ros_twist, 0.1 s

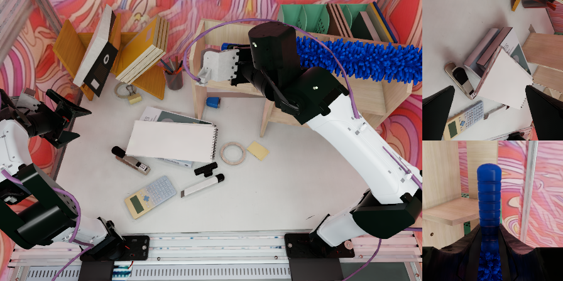R 378 -84 428, 89 30 -35, 39 -7 92, 21. L 332 414 207, 71 -27 -65, 40 -60 70, 93. Camera -112 14 849, 50 0 -86, -1 -100 -1

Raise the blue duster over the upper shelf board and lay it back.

right_twist: {linear: {x: -0.142, y: -0.013, z: -0.062}, angular: {x: -0.03, y: 0.14, z: 0.06}}
right_gripper: {position: 0.000}
left_twist: {linear: {x: 0.000, y: 0.000, z: 0.000}, angular: {x: 0.00, y: 0.00, z: 0.00}}
left_gripper: {position: 0.093}
